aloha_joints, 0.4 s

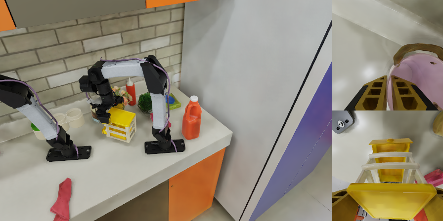R joints 71 92 81 -88 -2 7, 75 5 166, -7 -13 -99, 90 -43 -1, 90. L joints 101 106 74 -42 26 43, -4 630 88, 38 34 -86, 79 -60 11, 6. Camera -742 -157 848, 77 -8 -63, -10 -99 1
[1.764, 1.842, 1.287, -0.726, 0.456, 0.745, 0.06, 1.247, 1.600, 1.417, -1.528, -0.027, 0.117, 0.96]

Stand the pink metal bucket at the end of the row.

[1.767, 1.859, 1.289, -0.722, 0.484, 0.728, 0.00, 1.312, 1.750, 1.459, -1.488, -0.018, -0.162, 0.74]
